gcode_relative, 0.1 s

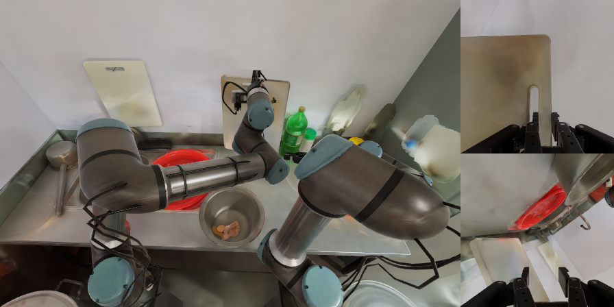R 486 -273 246, 32 92 -21, -74 39 55, 46. L 662 -116 490, 98 0 -21, 21 3 98, 21. Camera -111 -42 928, 66 2 -75, 3 -100 1

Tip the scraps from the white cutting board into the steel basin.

T1 G91 G1 X-3.5 Y-1.0 Z2.9 A-1.5 B1.7 C-0.6 S44.9
T2 G91 G1 X3.2 Y-0.9 Z-3.8 A0.0 B0.2 C0.0 S0.0
